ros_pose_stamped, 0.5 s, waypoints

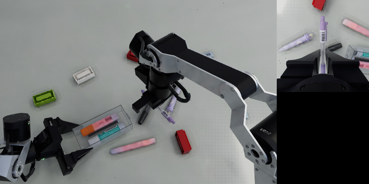R 345 -91 78, 0 0 -100, -59 81 0, 10. L 278 124 24, 35 -77 -52, 91 41 1, 72. Camera 31 -16 719, 49 -3 -87, -7 -100 0
right_pose: {position: {x: 0.3454, y: -0.0911, z: 0.0777}, orientation: {x: -0.309, y: 0.951, z: 0.002, w: 0.000}}
right_gripper: {position: 0.0101}
left_pose: {position: {x: 0.2782, y: 0.1236, z: 0.0239}, orientation: {x: 0.475, y: 0.732, z: -0.262, w: 0.412}}
left_gripper: {position: 0.0717}

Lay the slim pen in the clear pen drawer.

right_pose: {position: {x: 0.3157, y: 0.0268, z: 0.0771}, orientation: {x: -0.722, y: 0.692, z: 0.002, w: 0.002}}
right_gripper: {position: 0.0000}
left_pose: {position: {x: 0.2763, y: 0.1222, z: 0.0231}, orientation: {x: 0.477, y: 0.731, z: -0.265, w: 0.409}}
left_gripper: {position: 0.0627}
